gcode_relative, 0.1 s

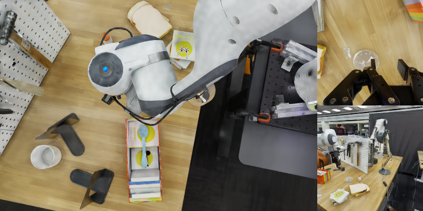R 610 141 144, 5 -10 -99, 35 93 -7, 45. Camera 455 297 1063, 3 -13 -99, -98 -21 0

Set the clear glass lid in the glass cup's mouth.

G91 G1 X5.7 Y-9.5 Z-2.0 A0.3 B0.5 C2.2 S45.0
